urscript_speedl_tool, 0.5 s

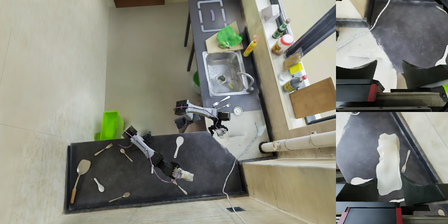R 61 1425 -81, 71 61 -34, -43 -1 -90, 56. L 400 1465 199, 19 54 -82, -98 6 -19, 79. Camera 1632, 0 97 26, 100 0 0

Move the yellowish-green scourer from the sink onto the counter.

speedl(in_tool([-0.012, 0.049, -0.032, -0.32, -0.07, 0.30]), a=5) # right
rq_move(205) # right
speedl(in_tool([-0.068, -0.065, -0.075, 0.34, 0.00, -0.33]), a=5) # left
rq_move(22) # left
